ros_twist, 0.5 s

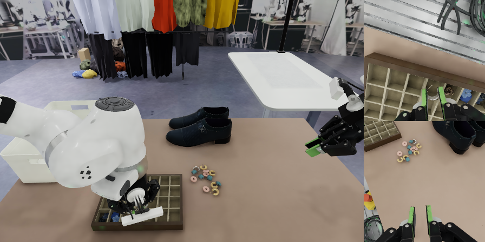R 310 -339 207, 22 53 -82, 92 -38 0, 22. L 233 128 47, -1 0 -100, -44 90 0, 23. Camera -95 4 577, 82 0 -57, 0 -100 0

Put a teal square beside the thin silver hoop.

right_twist: {linear: {x: 0.000, y: 0.000, z: 0.000}, angular: {x: 0.00, y: 0.00, z: 0.00}}
right_gripper: {position: 0.022}
left_twist: {linear: {x: 0.011, y: -0.025, z: 0.034}, angular: {x: 0.01, y: 0.00, z: 0.13}}
left_gripper: {position: 0.038}
